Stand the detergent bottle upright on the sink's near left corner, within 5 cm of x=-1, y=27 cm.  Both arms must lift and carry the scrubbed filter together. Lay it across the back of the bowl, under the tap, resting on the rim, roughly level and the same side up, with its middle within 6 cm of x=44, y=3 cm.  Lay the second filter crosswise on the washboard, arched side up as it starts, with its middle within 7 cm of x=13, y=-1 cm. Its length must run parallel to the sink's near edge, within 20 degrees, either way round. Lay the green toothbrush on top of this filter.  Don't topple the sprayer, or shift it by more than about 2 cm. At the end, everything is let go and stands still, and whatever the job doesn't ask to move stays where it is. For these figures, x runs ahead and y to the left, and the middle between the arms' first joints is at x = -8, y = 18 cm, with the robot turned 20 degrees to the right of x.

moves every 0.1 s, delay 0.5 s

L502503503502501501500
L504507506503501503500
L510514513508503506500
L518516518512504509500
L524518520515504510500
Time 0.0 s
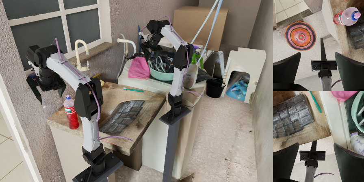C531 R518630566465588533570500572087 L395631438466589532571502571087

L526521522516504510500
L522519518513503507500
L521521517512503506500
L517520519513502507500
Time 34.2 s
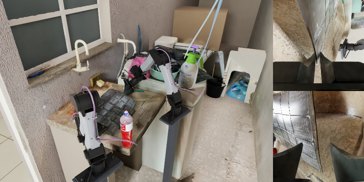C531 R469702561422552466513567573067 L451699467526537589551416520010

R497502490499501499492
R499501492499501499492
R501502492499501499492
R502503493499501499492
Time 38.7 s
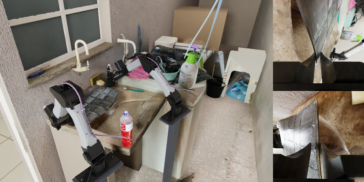C531 R429697582413544480524575561025 L413696487536539584528409530011

R485492499500496505506 L487489513505500499500
R484492499501496505500 L487489513506500500500
R484493499501496505500 L486490513506500500500
R486493499501496505500 L487490513505501499500
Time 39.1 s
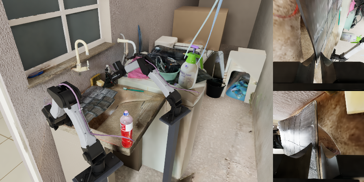C531 R426699585412544481525576561021 L409698489537539584528409530011

R487493499501496505500 L487489513505501499500
R488492498500496505500 L489487513505500500500
R489492497500496504500 L491486511505500500500
R490492497500497504500 L491486511505500499500
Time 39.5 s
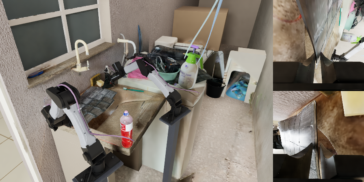C531 R424702585412544481525576560018 L408701490537539584527409530011

R490492497500497504500 L491486511505500499500
R490492496500497504500 L491486511505500499500
R490492496500496504500 L491486510504500499500
R492494495500496504500 L493487508503500499500
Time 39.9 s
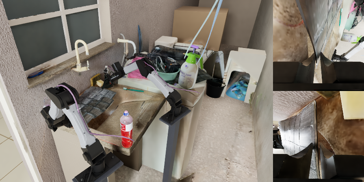C531 R423702586412544480524576561018 L407702490537539584528409530011

R495498492499496503506 L496490506
R498501490498496501500 L499494503
R498501490497496501500 L499497501
R499500490498497501500 L499498501
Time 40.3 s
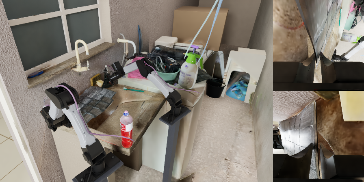C531 R422701587412543481524575561018 L406701491537537585528408528011

R499499491498497501500 L499498502
R499499491498497501500 L499498502
R499499491498497500500 L500499502
R499500491498497500500 L500499502
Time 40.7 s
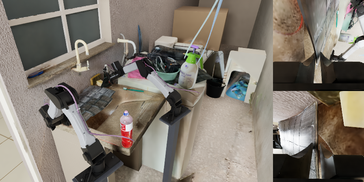C531 R421700588411542482522575562018 L404699492537535586526407527010

R499499491498497500514 L500499502499500502514
R499499491498497500512 L500499502497500503505
R499499495500498500518 L502500502493500505514
R503500508502502500510 L505501501489501506509
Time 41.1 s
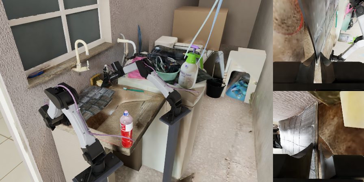C531 R421700588411541481522575562017 L404699492537535586525407527010

R506501518503505500507 L505499501486502511516
R506501518503506499500 L503496502486502515509
R507501518503506499500 L501494501486503517511
R507500516503505499500 L498494500485502517507
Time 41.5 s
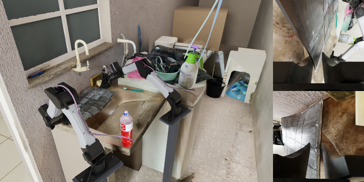C531 R419700582412540474517578560031 L403698493537537586525408529020

R510498513502503499500 L494495495486502517500
R511495511 L493496491488502516500
R515492511 L491495485492502513500
R518488512 L490495480495501510500
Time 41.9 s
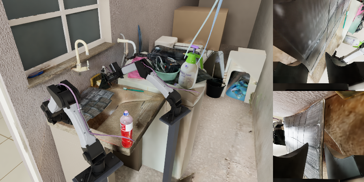C531 R419700581412539473517578560040 L406700493537552577527415545038

R520482511 L490489476498502508500
R521476509502501501500 L490483472499502506500
R521464507502503502500 L489473468500501506500
R522455506502504501500 L490466468501502506500
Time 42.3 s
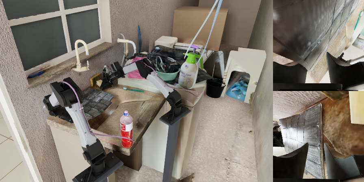C531 R422700585412540476520578559040 L405700493532567567536426557043

R524444504501507501500 L492463471502502506500
R525438502499509501500 L493463474503503506500
R528440501498511502500 L495470480503503505500
R531445502498512502500 L497477485503503504500
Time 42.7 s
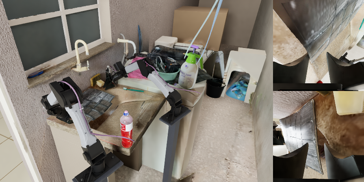C531 R428701588412542476523579557040 L403698487530571563538430560043

R528457503498511501500 L500484490503503504500
R530462503498511501500 L502488492502503503500
R532464503498511502500 L502489493502502502500
R534463502498512502500 L502490494502502502500
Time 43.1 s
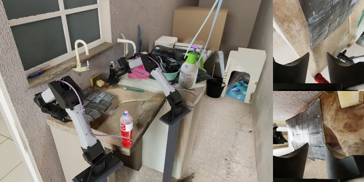C531 R435690589411542480526580554040 L401689479529572563538431562043

R536460503499512503500 L502491494502502502500
R537459502499512503500 L502491494502502502500
R537461501499512503500 L502491494502502502500
R538462501498512503500 L501492495502501502500
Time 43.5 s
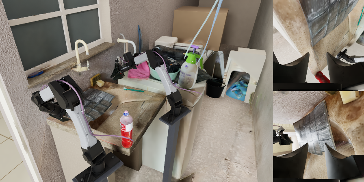C531 R445679589409540488530583548040 L400686477528572563540431561043

R537464500498511503500 L501495497
R535467500498511503500 L502500498
R525474498499508503500 L503503498
R521477496499506503500 L503503498
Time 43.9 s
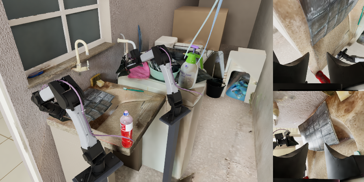C531 R456670591408538496533585541040 L400685476528572563541432560043

R519480496499505502500 L502503498
R520480496500505502500 L502503498
R518480495500504502500 L502503498
R516483493500503502500 L502503499
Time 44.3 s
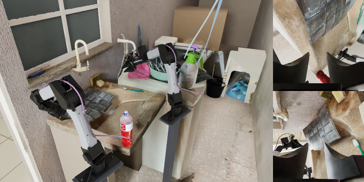C531 R467662593407536506536587534040 L400683476527572564543431558043

R513486493500503501500 L502503499
R512488493 L501502499
R511488493500503501500
R512487494500503501500
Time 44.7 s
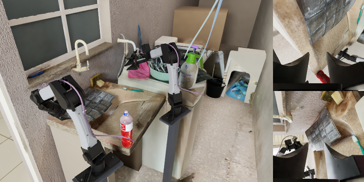C531 R472657594407534511536588531040 L400683476527572564543431558043

R512487494500503501500
R509488494
R507491493
R505493493
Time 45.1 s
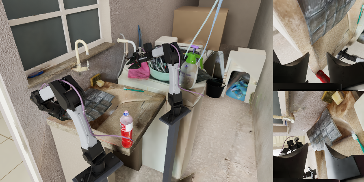C531 R475655594407534513536589529040 L400683475528572564543431559043

R505494493
R505494493
R505494493
R504493495
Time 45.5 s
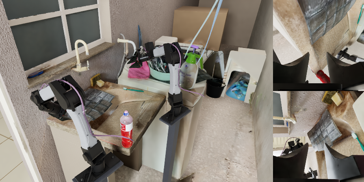C531 R477653594407533515536589528040 L400683475528572564543431559043

R502495497
hold
hold
hold
hold
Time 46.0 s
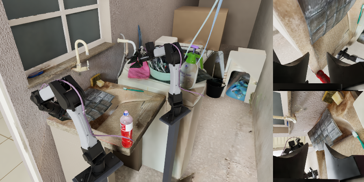C531 R478652593407533515536589528040 L400683475528572564543431559043

hold
R504498505500502500500
R507494509499504500500
R517486519499510500500
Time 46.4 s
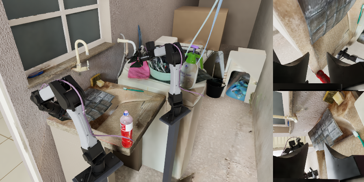C531 R478651592407533515536589528040 L400683475528572564543431559043

R524476528500514501500
R534463538502520501500
R540454544503523502500
R545449545504525502500
R548449543504526502500
R550450539503527502500
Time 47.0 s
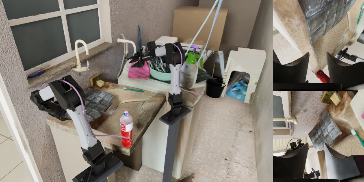C531 R482651595408534519538590523040 L400683475528572564543431559043

R552450536502527502500
R554450532503527503500
R556449529504527503500
R557449523503527504500
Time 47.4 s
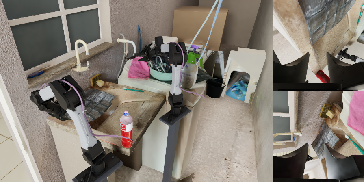C531 R494643606413534536541590514040 L400683475528572564543431559043

R559448520503527504500
R560447515504527504500
R561447511505527504500
R561447506506527504500
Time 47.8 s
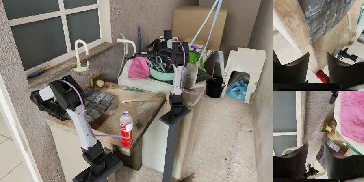C531 R514629618428532561541591500040 L400683475528572564543431559043

R561446502506527505500
R561448498506527505500
R562450495506527505500
R557459496505524504500
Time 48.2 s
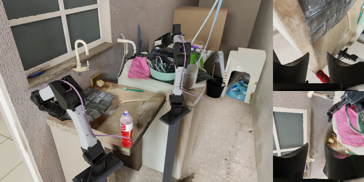C531 R534616623446530579536593489040 L400683475528572564543431559043

R551467497505521504500
R546474499505517503500
R546482500504515503500
R547484500504514502500
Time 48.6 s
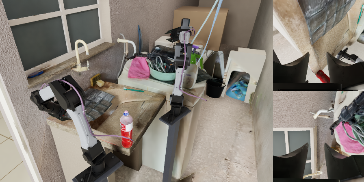C531 R554603623467525591527595483040 L400683475528572564543431559043

R548487502504514501500
R534488503504510500500
R534490504503509500500
R539494504502510500500
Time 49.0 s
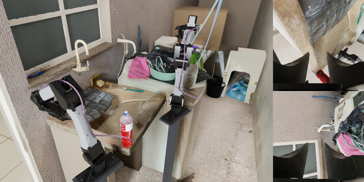C531 R571596621486522596518596481040 L400683475528572564543431559043

R548495504502511501500
R537497506502508500500
R537497505503508500500
R539497502503509500500
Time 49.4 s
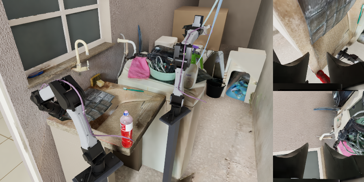C531 R583594620497520598513597480040 L400683475528572564543431559043

R547498499502510501500
R536501502501507501500
R536501501501507501500
R537498498503507501500
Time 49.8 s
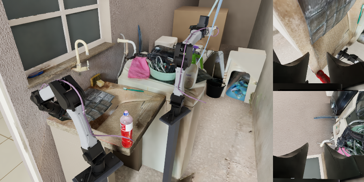C531 R596595619507520598510597479040 L400683475528572564543431559043

R544496494503509500500
R534498497502507500500
R534500497502506501500
R537498494502507500500
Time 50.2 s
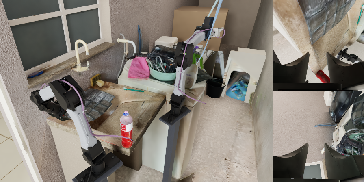C531 R608595617517520597506598479040 L400683475528572564543431559043

R544499490502509501500
R534498495502506500500
R533499494503506500500
R536500492503506500500
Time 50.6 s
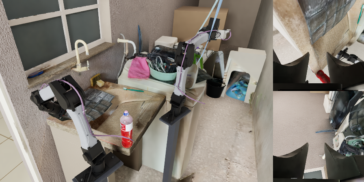C531 R619596613525519595502598480040 L400683475528572564543431559043

R541504489502507500500
R541517493501504502500
R538526497
R531530500501499503500
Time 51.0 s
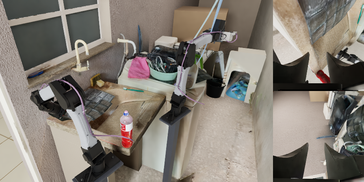C531 R630597609533519592498598480040 L400683475528572564543431559043

R525541506500496505500
R522547511499494505500
R520552512499493505500
R515542510499494505500
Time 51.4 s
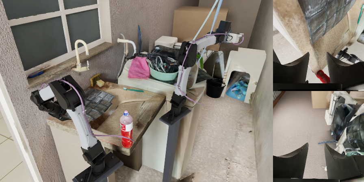C531 R642597604540516590498599484040 L400683475528572564543431559043

R514542509499494505500
R515541510500493503500
R517549511500492504500
R515546510498494505500
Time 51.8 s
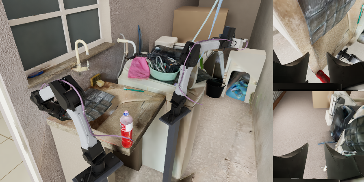C531 R649606604538514592497599486040 L400683475528572564543431559043

R514547510498493505500
R514544510500493503500
R517550510500492503500
R513546508498494505500
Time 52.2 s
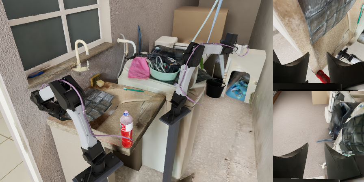C531 R652614606533514593496599486040 L400683475528572564543431559043

R513547508498493505500
R513544509500493503500
R516549510500492502500
R514541508500494502500
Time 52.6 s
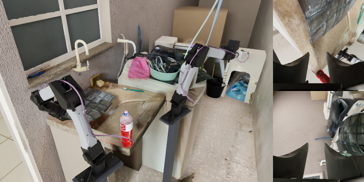C531 R656627609525514596494599487040 L400683475528572564543431559043

R514537509500493501500
R515532510502492499500
R517537511502492499500
R513533508501494499500
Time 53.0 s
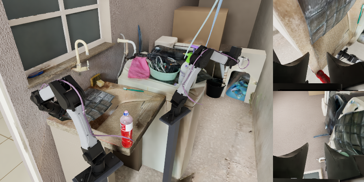C531 R659638610519516597491599486040 L400683475528572564543431559043

R509535509501493500500
R509534511502492498500
R509538513502491498500
R503546515502491500500
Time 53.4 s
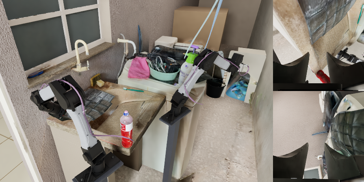C531 R663652613511517598487598485040 L400683475528572564543431559043

R498548516502490501500
R495542516502491501500
R493541518503490502500
R489539521503490501500
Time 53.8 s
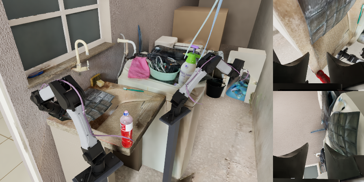C531 R666663615504516599485598485040 L400683475528572564543431559043

R488538521502490502500
R489530516501492502500
R492525514502493501500
R494521513503494500500
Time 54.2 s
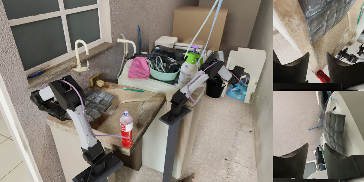C531 R666676617497515599485598485040 L400683475528572564543431559043

R494522513502495501500
R493524512501495502500
R493523511501495501500
R494519510501496500500
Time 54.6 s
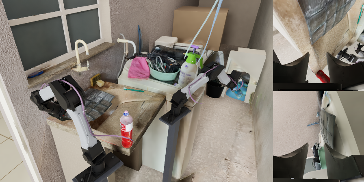C531 R663686621489513599483597485040 L400683475528572564543431559043

R494517510501496500500
R494517510501496500500
R494518510501496500500
R494519509501497500500
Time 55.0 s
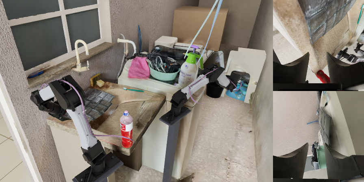C531 R662690623485511598482597486040 L400683475528572564543431559043

R495516508
R496514508
R496511507
R496511507
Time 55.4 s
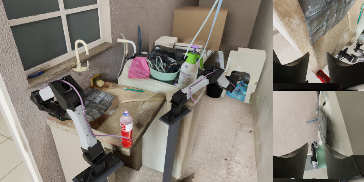C531 R662692624483510598482597487040 L400683475528572564543431559043

R496511507
R496512507
R496511506
R497507503
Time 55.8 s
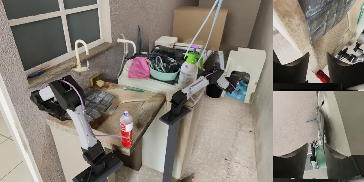C531 R661693625482510598481597487040 L400683475528572564543431559043

R500502501
R502498500
R502498500
hold
